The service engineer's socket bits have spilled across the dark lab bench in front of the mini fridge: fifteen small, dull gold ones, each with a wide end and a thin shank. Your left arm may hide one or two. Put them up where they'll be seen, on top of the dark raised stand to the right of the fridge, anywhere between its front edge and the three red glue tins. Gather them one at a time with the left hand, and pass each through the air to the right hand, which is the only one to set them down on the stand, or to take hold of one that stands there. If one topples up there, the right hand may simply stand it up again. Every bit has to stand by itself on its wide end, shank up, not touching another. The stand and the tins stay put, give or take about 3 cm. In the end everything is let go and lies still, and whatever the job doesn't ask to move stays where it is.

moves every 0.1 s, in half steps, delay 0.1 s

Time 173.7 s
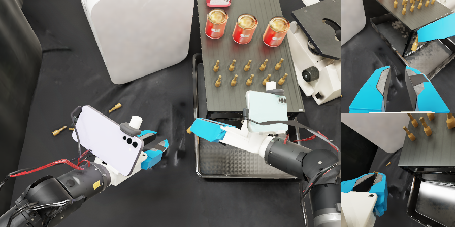C566 R516671324438558553576563520005 L492676312554565554580479445026

R555480516512508484495 L446532502457464491500
R556480514512506484495 L445536504459464492500
R555480513512506484495 L441540506459462492500
R556480514513504482495 L439540505459462492500
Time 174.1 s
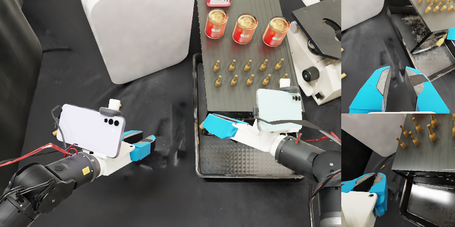C566 R524669326444559558580557519005 L484677314548571551588465467026

R555482513513504482495 L438542506459462492500
R555482516513504482495 L437542508460462493500
R555484516512504484495 L437544508460460493500
R556484514510504483495 L435544507462460491500
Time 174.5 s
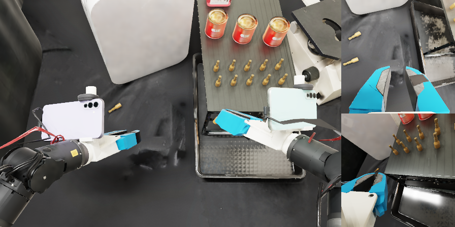C566 R532667328450560562584551519005 L474681317541578547590457494026

R556486514510504483495 L434544508463458493500
R556488514510506483495 L434546508463458493500
R558490516509506482495 L436546510465458494500
R557492517509506482495 L437546508466458492500
